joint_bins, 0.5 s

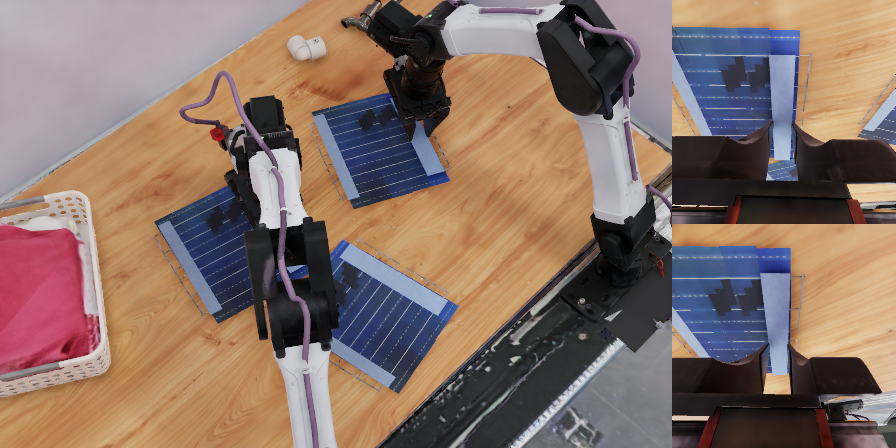R joints 6 117 86 -47 7 29, 395 -263 27, 21 -10 -97, -40 -92 1, 29. L joints -34 132 109 -47 -9 -21, 422 44 26, 35 -5 -93, -18 -98 -1, 29. Camera -190 460 1186, 39 -36 -85, -68 -74 0

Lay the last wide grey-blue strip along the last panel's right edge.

128 128 128 128 128 128 54 129 128 128 128 128 129 53
